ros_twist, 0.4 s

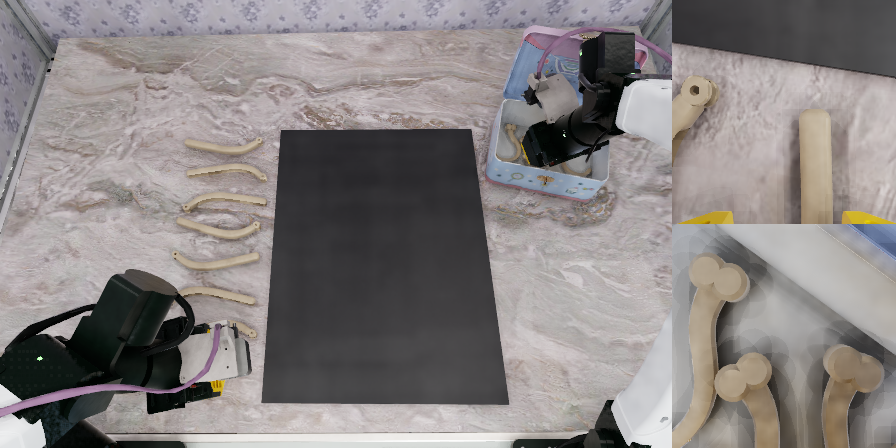R 468 -321 27, 37 8 -92, 34 -94 6, 23. L 127 175 38, 18 -43 -88, -98 -17 -11, 33. Camera 1 -1 704, 44 2 -90, 0 -100 -2

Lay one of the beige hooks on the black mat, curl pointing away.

right_twist: {linear: {x: -0.004, y: -0.001, z: -0.016}, angular: {x: 0.01, y: 0.04, z: 0.00}}
right_gripper: {position: 0.022}
left_twist: {linear: {x: 0.000, y: 0.000, z: 0.000}, angular: {x: 0.00, y: 0.00, z: 0.00}}
left_gripper: {position: 0.033}
